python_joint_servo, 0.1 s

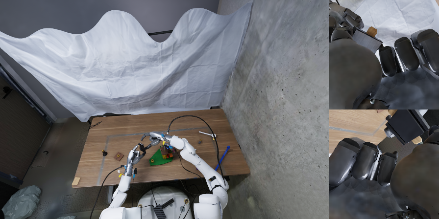R joints -31 -34 -29 -124 0 -26 37, 465 103 319, -32 66 -68, -94 -32 13, 70, tips -79 -126 220, -79 -210 222, -31 -144 124, -10 -148 121, 4 -149 111. L joints 76 32 16 -106 -14 -31 11, 454 118 259, 33 -92 21, 94 31 -13, 58, tips -59 128 229, -57 198 230, -23 143 133, -4 147 129, 11 154 118. Camera -90 -40 1311, 67 -1 -75, -6 -100 -3
right.servo_j([-0.535, -0.597, -0.513, -2.171, 0.004, -0.454, 0.643])
right.gripper.move(0.070)
right.move_thumb(-0.079, -0.126, 0.220)
right.move_index(-0.079, -0.210, 0.222)
right.move_middle(-0.031, -0.144, 0.124)
right.move_ring(-0.010, -0.148, 0.121)
right.move_little(0.004, -0.149, 0.111)
left.servo_j([1.324, 0.551, 0.286, -1.854, -0.245, -0.548, 0.196])
left.gripper.move(0.058)
left.move_thumb(-0.059, 0.128, 0.229)
left.move_index(-0.057, 0.198, 0.230)
left.move_middle(-0.023, 0.143, 0.133)
left.move_ring(-0.004, 0.147, 0.129)
left.move_little(0.011, 0.154, 0.118)

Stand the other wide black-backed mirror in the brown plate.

right.servo_j([-0.589, -0.660, -0.433, -2.237, 0.017, -0.432, 0.642])
right.gripper.move(0.072)
right.move_ring(-0.010, -0.148, 0.122)
right.move_little(0.004, -0.150, 0.111)
left.servo_j([1.313, 0.557, 0.291, -1.866, -0.215, -0.514, 0.198])
left.gripper.move(0.015)
left.move_little(0.011, 0.155, 0.117)
